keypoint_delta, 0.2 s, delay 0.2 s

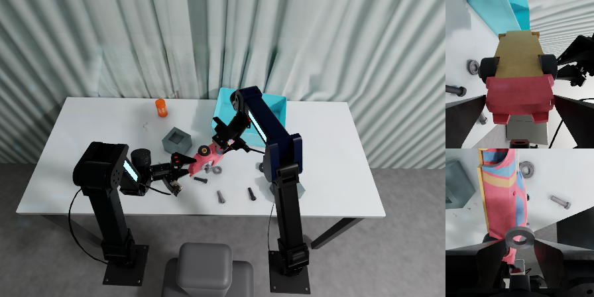R 14 798 516, -46 85 -24, 70 19 -69, 37. L -99 853 471, 91 24 34, 27 -96 -5, 91. Camera 1003, 2 84 54, 100 -2 0

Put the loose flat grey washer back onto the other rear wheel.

R470499502520501463471489516 L504523501488537505508462502
